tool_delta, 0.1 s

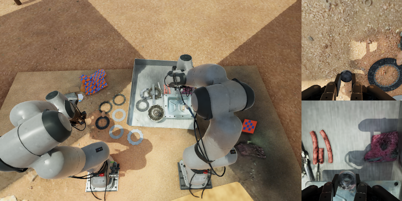R 200 1039 635, 1 100 0, 100 -1 -6, 36. L -513 1055 365, 8 99 -10, 82 -1 57, 24. Camera 1139, -1 89 46, 100 1 0

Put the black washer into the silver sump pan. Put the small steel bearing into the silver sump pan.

R499499501501500500464 L501501498501500500476
